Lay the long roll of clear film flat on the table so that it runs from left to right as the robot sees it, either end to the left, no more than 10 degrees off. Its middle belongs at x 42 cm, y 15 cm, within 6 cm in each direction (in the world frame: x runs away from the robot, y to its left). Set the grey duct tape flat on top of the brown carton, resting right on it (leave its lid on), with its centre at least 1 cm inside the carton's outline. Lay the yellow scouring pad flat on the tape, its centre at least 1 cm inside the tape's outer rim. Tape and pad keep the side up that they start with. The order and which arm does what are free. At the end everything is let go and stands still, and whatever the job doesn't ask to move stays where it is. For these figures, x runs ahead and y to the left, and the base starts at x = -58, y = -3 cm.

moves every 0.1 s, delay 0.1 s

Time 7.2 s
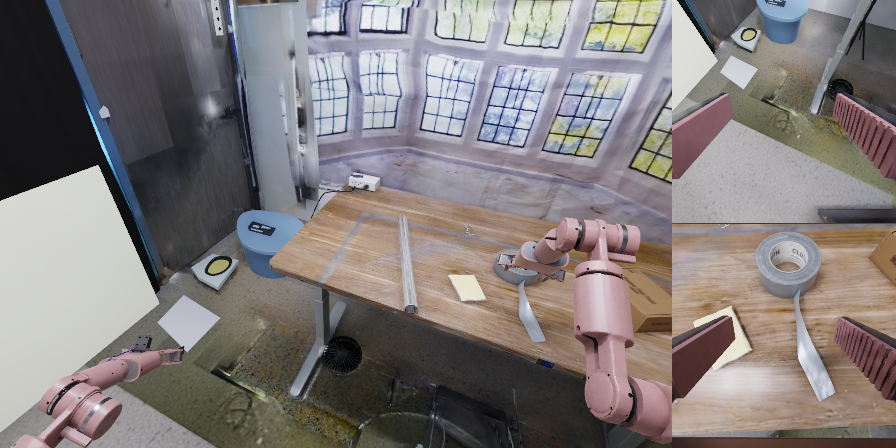C534 R622647411530578555588499452082e590607305 L383686381500569573600500499082e378627255 E500534

B516511521
B516511520
B516511520
B516511521
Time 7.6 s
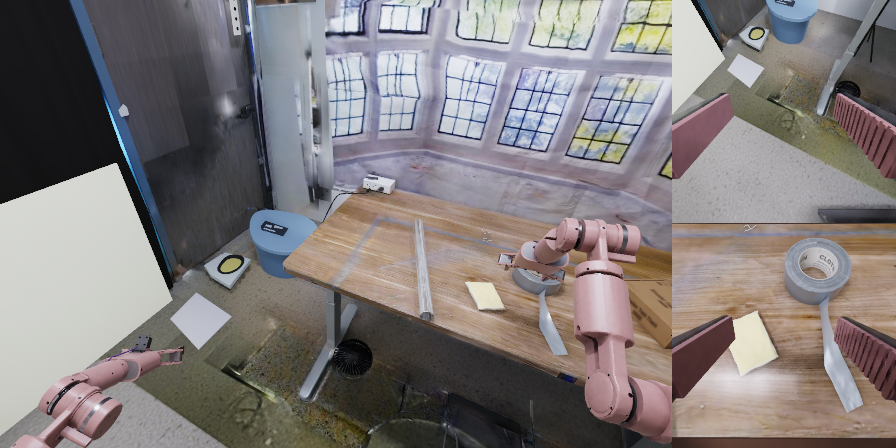C534 R627647414530578555588499453082e595607308 L388687382500569573600500500082e383627256 E500534

B516510521
B516510521
B516510521
B516511521
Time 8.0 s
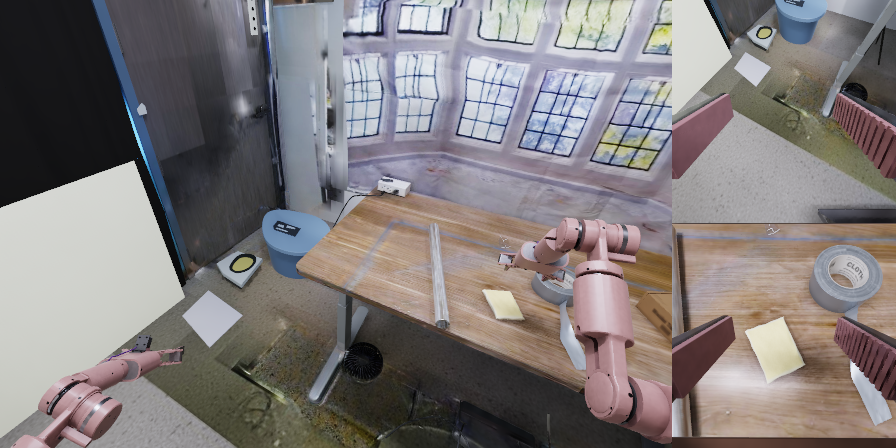C534 R625652414530578556589499454082e593612308 L386691382499569573600500501082e382632256 E500534

B516511521
B517511521
B517511521
B517511521
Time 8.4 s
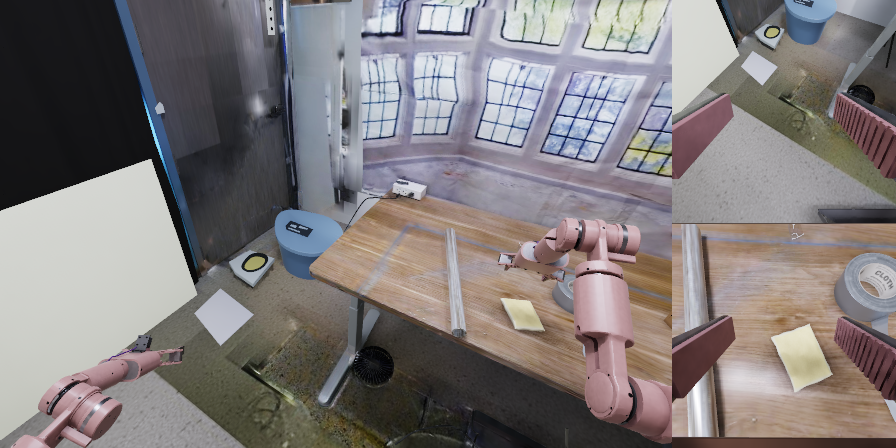C534 R628647415530578555588499453082e596607309 L389687383500569573600500500082e384627257 E500534

B516511521
B517508515
B518505510
B519502505
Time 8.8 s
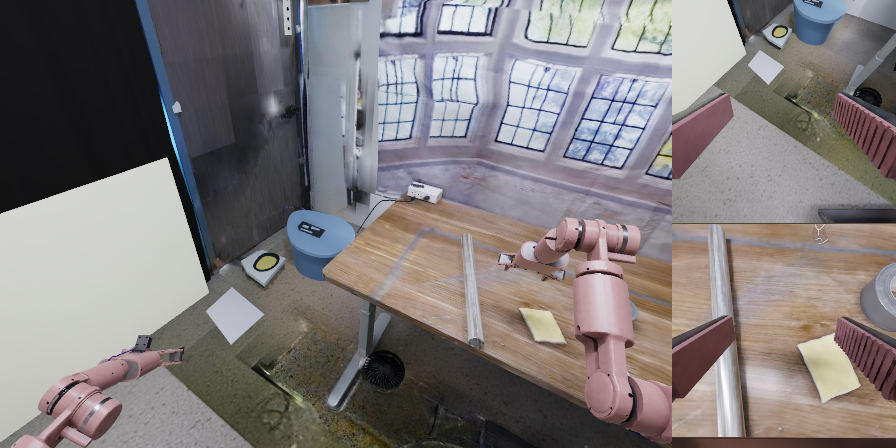C533 R624646415529578556589499454082e594606309 L385686381499569573600500501082e382626255 E500534

B520501502
B520500501
B520500501
B520500500
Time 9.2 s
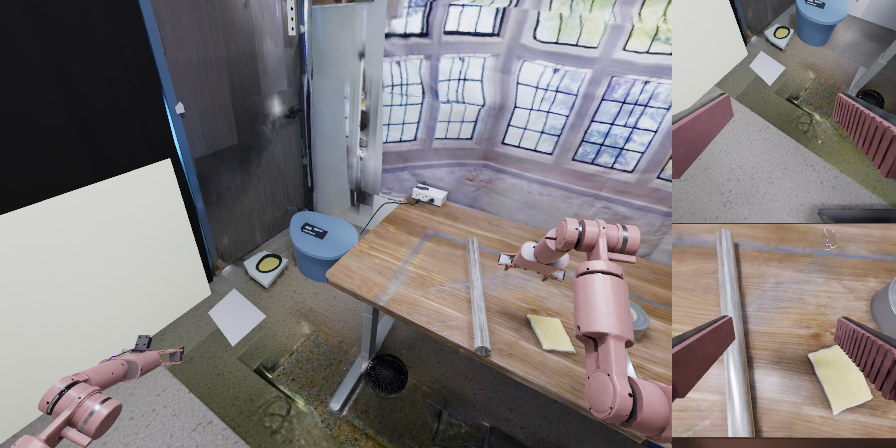C533 R624644416530578556589499454082e592604310 L385684383499569573600500501082e381624257 E500534

B520500500
B519501500
B519501500
B519501500
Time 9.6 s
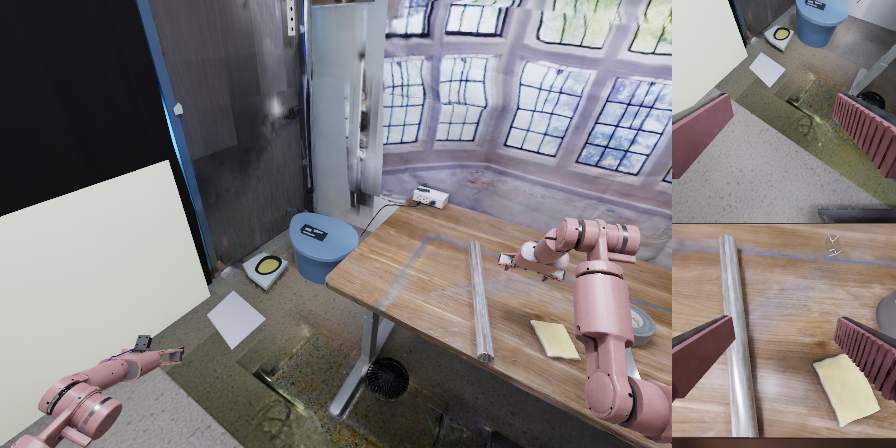C533 R626649413530578555588499453082e594608308 L387688383500569573600500500082e382628257 E500534

B520500500
B515500500
B510500500
B505500500
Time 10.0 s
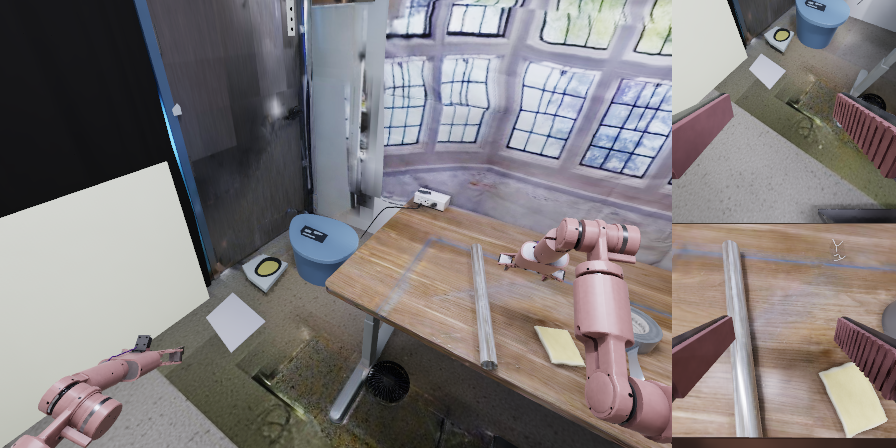C534 R627645411530578555588499453082e595605305 L388685380500569573600500500082e383625254 E500534

hold
hold
hold
E275536
E275536
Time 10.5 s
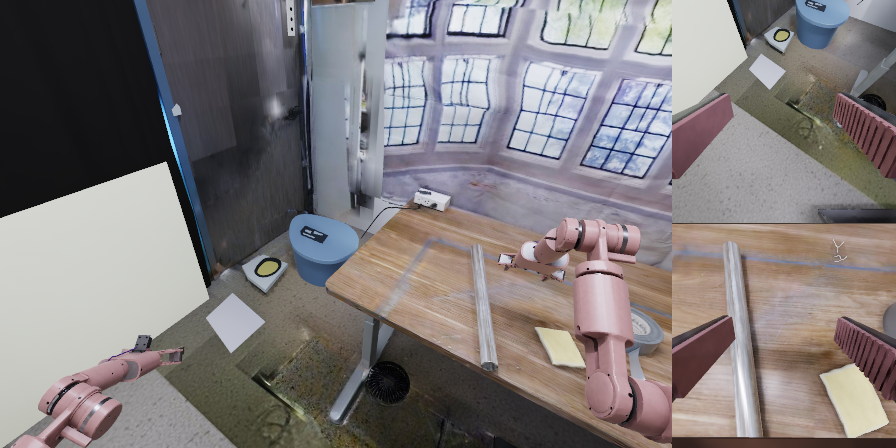C534 R627645411530578555588499453082e595605305 L388685380500569573600500500082e383625254 E495535

E318515
E388501
E460501
E494500
